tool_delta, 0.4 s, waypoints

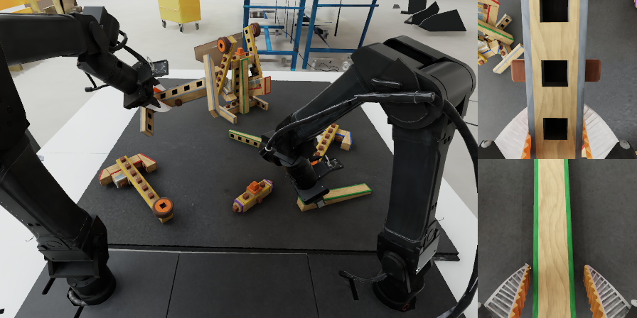R 210 523 465, 48 87 15, 28 1 -96, 46. L -182 299 579, 55 70 45, 13 46 -88, 31. Camera 557, 0 64 77, 100 -1 0

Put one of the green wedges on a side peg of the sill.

R499497513502500498499 L500500500500500500488
